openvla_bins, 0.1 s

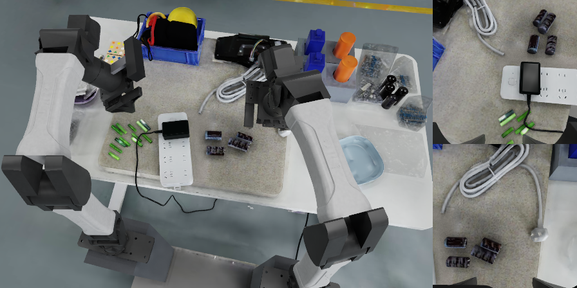R 120 -41 781, -5 2 100, 100 6 5, 74. L -218 -107 806, 53 21 82, 19 91 -36, 50. Camera 873, 0 -42 -91

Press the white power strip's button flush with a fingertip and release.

128 128 128 128 128 128 255 123 128 126 130 126 127 214
